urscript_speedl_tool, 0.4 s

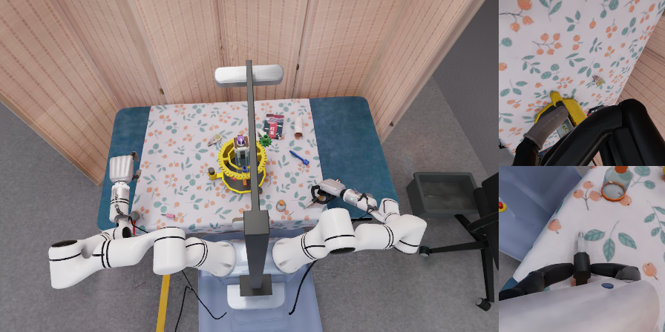R 284 1210 479, -60 72 -35, -51 -2 86, 19, tips -7 99 117, -21 115 147, -26 82 95, -39 82 75, -57 86 66. L -459 986 538, 41 75 52, -16 -51 85, 31, tips 16 93 117, 38 127 140, 39 81 90, 54 82 79, 65 87 60. Camera 1245, -1 88 48, 100 2 0

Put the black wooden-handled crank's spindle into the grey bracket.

speedl(in_tool([0.056, 0.018, -0.057, 0.01, -0.07, -0.07]), a=5) # right
rq_move(230) # right
set_thumb([0.000, 0.000, 0.000]) # right
set_index([0.000, 0.000, 0.000]) # right
set_middle([0.000, 0.000, 0.000]) # right
set_ring([0.000, 0.000, 0.000]) # right
set_little([0.000, 0.000, 0.000]) # right
speedl(in_tool([0.000, 0.000, 0.000, 0.00, 0.00, 0.00]), a=5) # left
rq_move(164) # left
set_thumb([0.000, 0.000, 0.000]) # left
set_index([0.000, 0.000, 0.000]) # left
set_middle([0.000, 0.000, 0.000]) # left
set_ring([0.000, 0.000, 0.000]) # left
set_little([0.000, 0.000, 0.000]) # left
